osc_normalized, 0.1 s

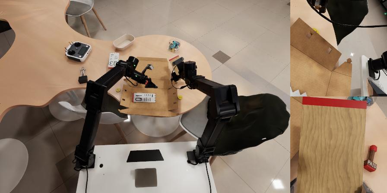R 513 -256 116, 82 3 -57, 27 -90 33, 70. L 391 -72 130, -28 -86 -42, -71 -10 69, 87. Camera -145 12 875, 53 -3 -85, -5 -100 1

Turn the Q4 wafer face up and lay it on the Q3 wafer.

[-0.051, 0.016, 0.033, -0.041, -0.073, 0.071, -0.45, 0.005, -0.018, 0.035, 0.008, 0.108, 0.027, -1.00]
